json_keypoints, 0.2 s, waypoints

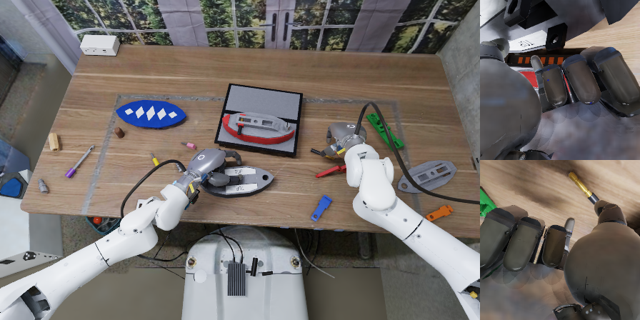R 536 -278 56, 0 0 -100, -87 49 0, 35, tips -69 -142 227, -68 -188 228, -31 -144 132, -12 -150 120, 3 -158 114. L 462 7 54, 5 -58 -81, 100 8 1, 34, tips -69 143 222, -67 186 222, -29 146 128, -12 151 120, 5 160 111. Camera 121 -9 855, 42 1 -91, 0 -100 -2
{"right": {"points": [535.6, -277.8, 176.0, 559.8, -291.3, 56.0, 511.8, -264.0, 56.0], "thumb": [-68.6, -141.6, 227.5], "index": [-67.8, -188.3, 228.4], "middle": [-31.1, -144.4, 131.6], "ring": [-12.2, -150.1, 119.5], "little": [2.7, -158.0, 114.4]}, "left": {"points": [455.8, 77.1, 150.9, 489.2, 9.1, 54.0, 435.5, 5.0, 53.3], "thumb": [-68.6, 142.7, 222.0], "index": [-67.4, 186.3, 222.4], "middle": [-29.2, 145.9, 128.5], "ring": [-11.5, 151.3, 120.5], "little": [4.6, 160.3, 111.3]}}

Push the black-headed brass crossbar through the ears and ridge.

{"right": {"points": [535.3, -279.9, 170.3, 556.1, -291.2, 50.2, 514.7, -267.8, 50.3], "thumb": [-67.5, -143.5, 227.0], "index": [-66.7, -185.9, 227.9]}, "left": {"points": [455.6, 77.3, 150.3, 490.3, 9.2, 53.6, 434.1, 5.3, 52.6], "thumb": [-68.1, 143.5, 221.8], "index": [-66.9, 185.4, 222.2]}}
